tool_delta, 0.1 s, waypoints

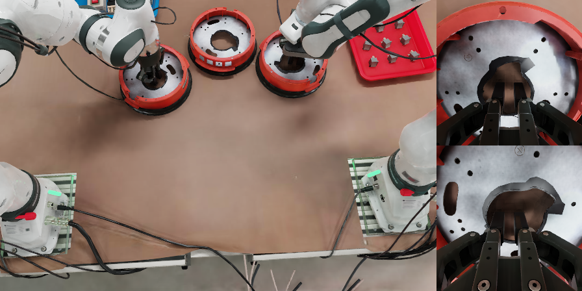R 251 1058 687, 0 100 0, -99 0 12, 13. L -210 1059 619, -1 100 0, 45 0 89, 15. Camera 1085, 0 94 34, 100 0 0

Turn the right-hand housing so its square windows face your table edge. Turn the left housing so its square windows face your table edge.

R500499502500499501557 L500500503500500500555
